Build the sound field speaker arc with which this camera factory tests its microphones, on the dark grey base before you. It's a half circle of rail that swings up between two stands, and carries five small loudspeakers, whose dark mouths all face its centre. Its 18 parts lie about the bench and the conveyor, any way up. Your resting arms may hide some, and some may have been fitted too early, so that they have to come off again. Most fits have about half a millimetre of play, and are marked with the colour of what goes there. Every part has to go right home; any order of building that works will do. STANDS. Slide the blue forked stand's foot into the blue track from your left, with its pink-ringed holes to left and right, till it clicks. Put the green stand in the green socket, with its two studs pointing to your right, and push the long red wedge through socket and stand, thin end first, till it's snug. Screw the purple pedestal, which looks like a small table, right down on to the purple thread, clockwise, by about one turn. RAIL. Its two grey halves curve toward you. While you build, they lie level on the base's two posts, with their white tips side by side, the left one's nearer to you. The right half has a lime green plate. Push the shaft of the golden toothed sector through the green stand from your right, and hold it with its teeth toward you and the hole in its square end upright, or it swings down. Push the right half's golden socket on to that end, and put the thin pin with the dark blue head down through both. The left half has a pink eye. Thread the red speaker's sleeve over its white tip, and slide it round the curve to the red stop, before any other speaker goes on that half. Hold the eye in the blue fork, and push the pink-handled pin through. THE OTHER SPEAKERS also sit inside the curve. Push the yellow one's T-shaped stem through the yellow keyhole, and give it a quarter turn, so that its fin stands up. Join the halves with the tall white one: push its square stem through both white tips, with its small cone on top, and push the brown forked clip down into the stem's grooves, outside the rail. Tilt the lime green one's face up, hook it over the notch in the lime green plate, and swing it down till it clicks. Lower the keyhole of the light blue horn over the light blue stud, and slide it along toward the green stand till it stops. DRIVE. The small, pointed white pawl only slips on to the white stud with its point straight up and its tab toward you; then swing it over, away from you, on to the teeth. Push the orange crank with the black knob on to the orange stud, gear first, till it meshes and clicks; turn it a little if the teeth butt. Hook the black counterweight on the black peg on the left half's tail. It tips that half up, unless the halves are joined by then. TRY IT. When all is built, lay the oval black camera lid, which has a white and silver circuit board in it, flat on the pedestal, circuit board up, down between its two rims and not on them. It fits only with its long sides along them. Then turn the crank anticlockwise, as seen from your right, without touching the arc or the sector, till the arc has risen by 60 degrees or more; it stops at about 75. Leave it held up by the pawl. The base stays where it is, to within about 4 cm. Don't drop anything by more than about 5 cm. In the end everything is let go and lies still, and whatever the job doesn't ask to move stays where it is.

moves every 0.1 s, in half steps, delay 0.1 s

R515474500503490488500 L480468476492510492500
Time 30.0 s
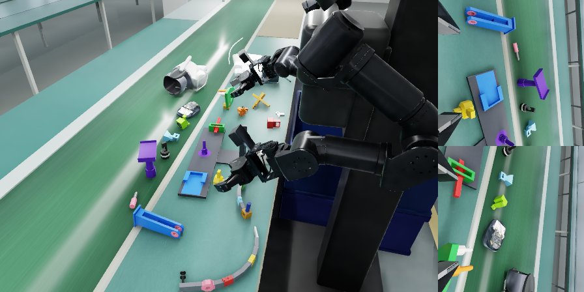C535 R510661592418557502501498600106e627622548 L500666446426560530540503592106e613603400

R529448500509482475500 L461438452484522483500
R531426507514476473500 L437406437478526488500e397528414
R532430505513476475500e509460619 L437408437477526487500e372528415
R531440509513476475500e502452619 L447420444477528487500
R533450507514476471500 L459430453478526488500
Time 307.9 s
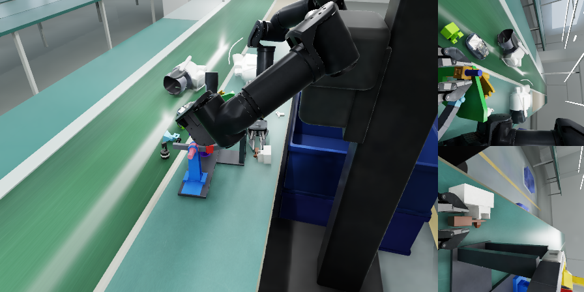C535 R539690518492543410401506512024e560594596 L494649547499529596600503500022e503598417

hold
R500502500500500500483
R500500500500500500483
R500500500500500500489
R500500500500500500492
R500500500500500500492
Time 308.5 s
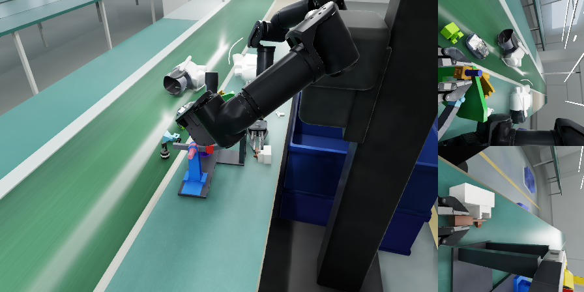C535 R539690518492543410401506512016e560594596 L494649547499529596600503500022e503598417

R500500500500500500492
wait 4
R499500502
R500500506
R501500511
R502502515
R502502515
R504502516
R504502516
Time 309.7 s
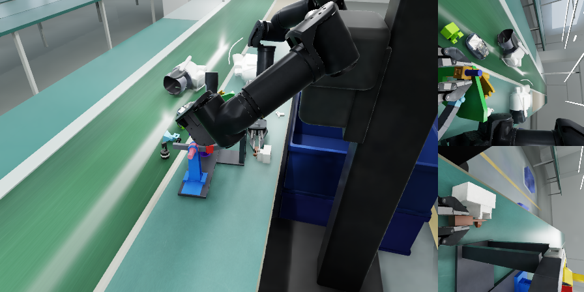C535 R539690520492543410401505512016e560594596 L494649547499529596600503500022e503598417

R505502514
R505502514
R506504516
R505504518
R506504514
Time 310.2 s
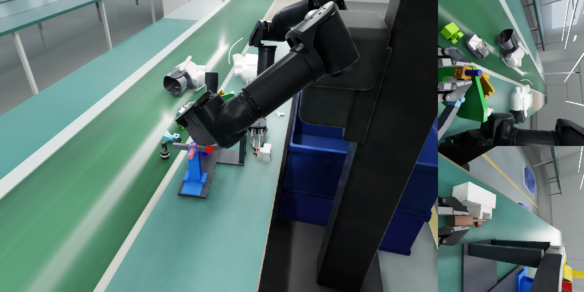C535 R539690523492543410401505512016e561594597 L494649547499529596600503500022e503598417

R504502509
R505502505
R505502505
R503502503
R503502503
R503502503
R503502503
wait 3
R504486524
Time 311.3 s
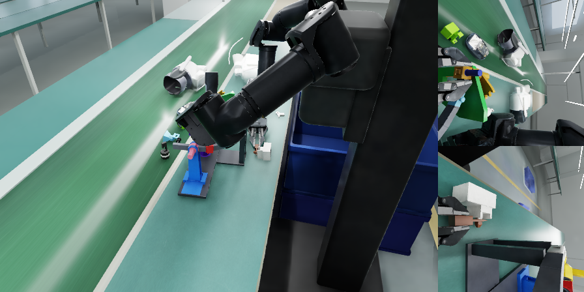C535 R540690524492543410401506512016e563594598 L494649547499529596600503500022e503598417

R506470547
R500474581501518502490
R498484599503534505490
R512498624506546502490
R515502635506552502490
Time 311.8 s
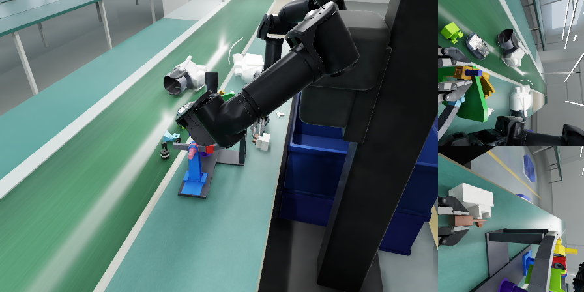C535 R541687542478545413404504527016e571589604 L494649547499529596600503500022e503598417

R517504635506552502490
R515502627506548502490
R512502607504540501490
R510500590504534501490
R510500563502524501490
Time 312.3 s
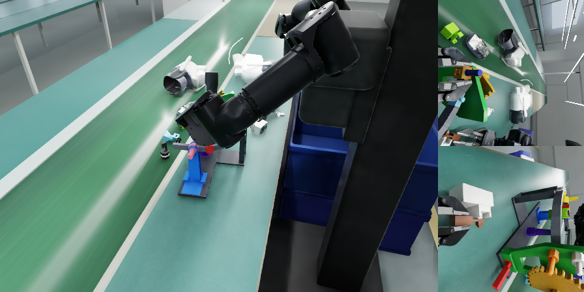C535 R544687573445548432422501563016e586588609 L494649547499529596600503500022e503598417

R506500547502520501490
R499498520499510502490
R496496505
R492496498
R491496495
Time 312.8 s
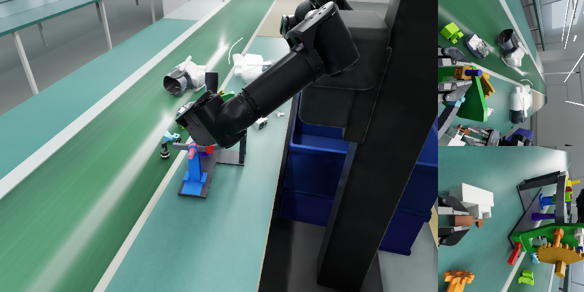C535 R546688581438550439429500571016e590588609 L494649547499529596600503500022e503598417

R491496495
R491496495
R493498496
R496498499
hold
hold
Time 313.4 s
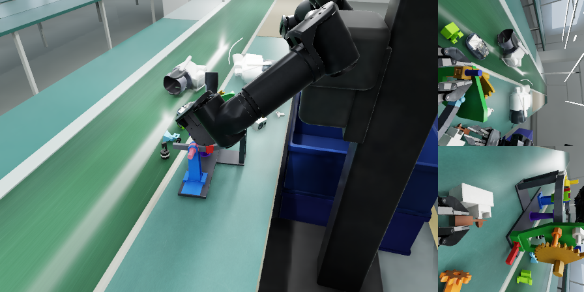C535 R545687581438549438430500571016e590589608 L494649547499529596600503500022e503598417

hold
R499506502
R499512502
R501512498
R503512497502500499490
R502514499
R502512499
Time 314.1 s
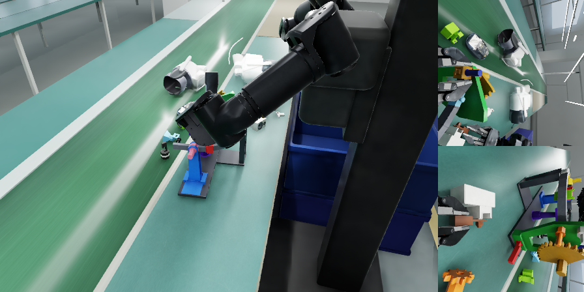C535 R545689581437549439430499572016e589591607 L494649547499529596600503500022e503598417

R502512499
R500500500500500500490
hold
hold
hold
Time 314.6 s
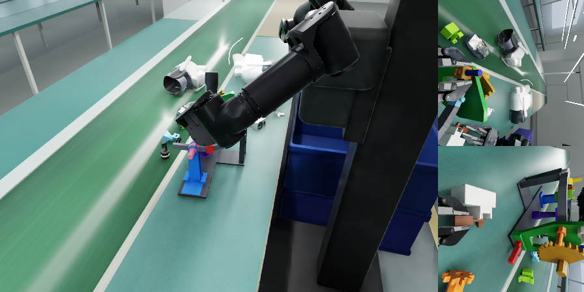C535 R544690581437548439430499572016e589592607 L494649547499529596600503500022e503598417

hold
R501502502500500500521
R502502501500500500521
R502502499500500500517
hold
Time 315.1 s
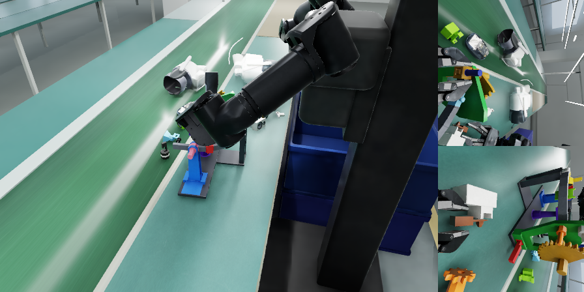C535 R545690582437549440430499572033e589592607 L494649547499529596600503500022e503598416

hold
hold
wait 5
R514486516500500500517 L494490476492494498500
R533474532500500500516 L489478451487488494500
R540472542502500501511 L482460422481482493500
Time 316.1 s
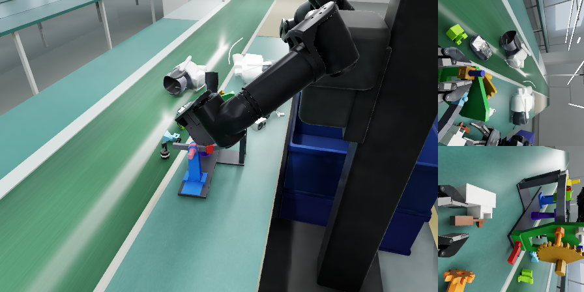C535 R546688583437548439430499571044e590591607 L493648544496533594600502503022e502595413

R539476540 L480452407477478492500
R525474490497492495500 L476444390473474493500
R515470444491486493500 L473444380471472492500e524442407
R493456405490478497500e508444523 L471460372471472492500e535450410
R490454387491472495500e513440522 L470478369472470490500
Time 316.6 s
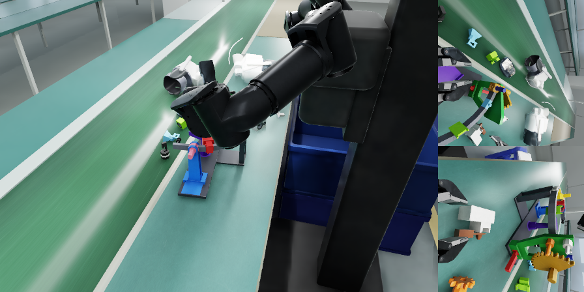C535 R554682578445548432424504565051e593584611 L488639517480556581596496526022e504581393

R479460380494470500500 L471492365470470490500
R479474374497466503500 L467492364469472491500
R482500377501464502500 L465494364475470493500
R485520380503464503500 L465494364478468496500e561468438
R490526393503470503500 L469502363489468501500
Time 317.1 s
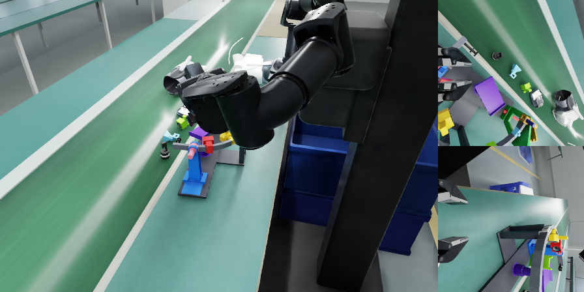C535 R553679548469548418408507539051e590578613 L480638482468576556585498552022e516569375

R494524409503474503500 L470510367500466506500
R498518433503480503500 L478532367506464508500
R495512449503484505500 L485542375511466511500
R497506474501492502500 L494546393512472508500
R496500491 L497546406511476505500
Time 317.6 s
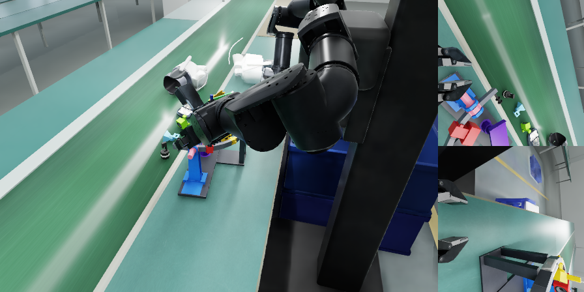C535 R553684531483550415402504522051e579583609 L472641451446569547567502574022e537561361

L494536430507482506500
L498530446505486504500
L501516473502494501500
L503510488
hold
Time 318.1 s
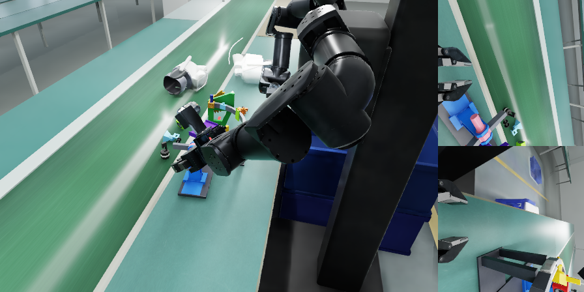C535 R552684530484550415402504521051e578583609 L470647438437564544558500582022e543558358

hold
hold
R500476500500500500537
R500452500500500500537
R497442510503496503526
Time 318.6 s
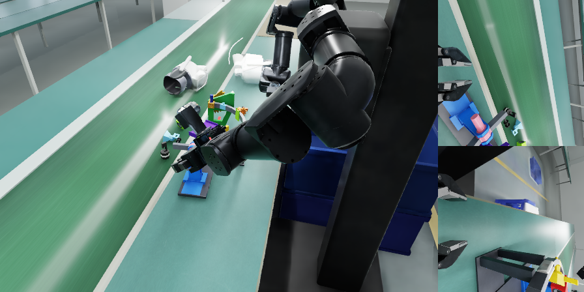C535 R553681530484551415402504521070e579581610 L470647438437565544558500582022e543558358

R493446517507492504508
R485472539519478507500
R482494559528464512500
R475504570531460515500
R475506570532460513500
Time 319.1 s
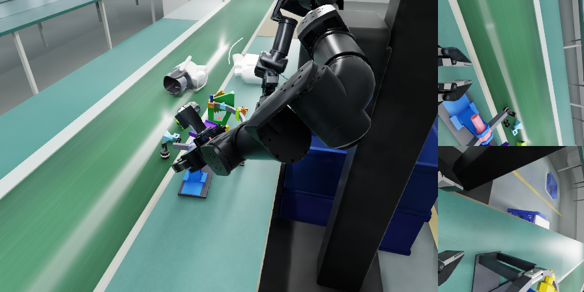C535 R552675538498562422400498500087e584570614 L470647438438565544558500582022e543558358

R476506570532460513500
R477506568532460513500
R479506567532458513500
R478506564532458513500
R479506563530460512500
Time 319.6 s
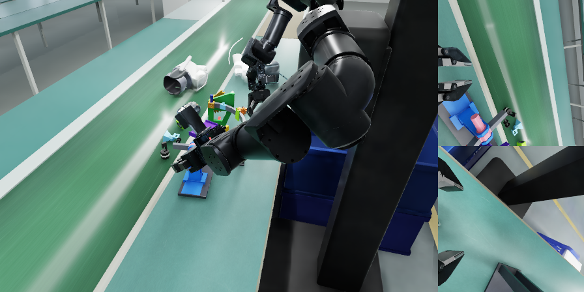C535 R549677556516583446408494462087e581565615 L470647438438565544558500582022e543558359

R482506559528462512500
R486504552525468509500
R488504542521472508500
R491502531515478506500
R494502521512484503500
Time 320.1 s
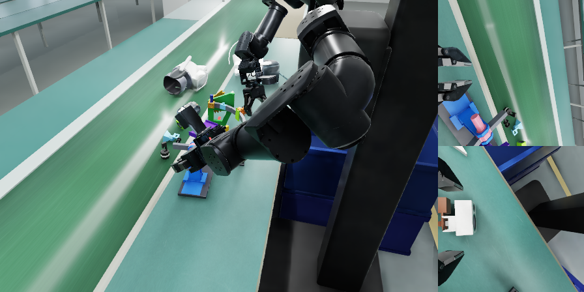C535 R545679570521594472423498436087e578562615 L470647438438565544558500582022e543558359

R497502510506492502500
hold
hold
hold
R505522495497504497500
R511544489493508494500
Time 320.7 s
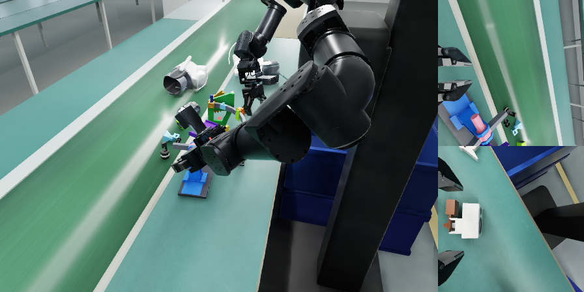C535 R545680571521595476426499432087e576561614 L470647438438565544558500582022e543558359

R517548490498504493500
R517542490
R509530490
R508524494
R505516495
